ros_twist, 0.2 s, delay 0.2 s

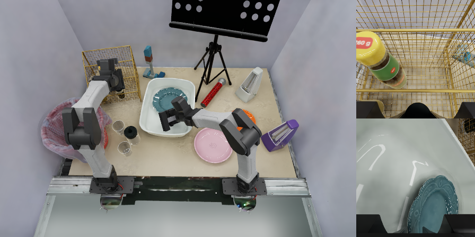R 377 23 45, 43 56 -71, 72 26 64, 26. L 476 324 132, 68 14 -72, 20 -98 0, 37. Camera -169 -5 954, 49 1 -87, 1 -100 0

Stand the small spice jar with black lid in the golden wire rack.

right_twist: {linear: {x: -0.053, y: -0.022, z: 0.034}, angular: {x: 0.01, y: 0.04, z: -0.01}}
right_gripper: {position: 0.026}
left_twist: {linear: {x: -0.004, y: -0.004, z: 0.015}, angular: {x: -0.01, y: -0.04, z: 0.00}}
left_gripper: {position: 0.059}
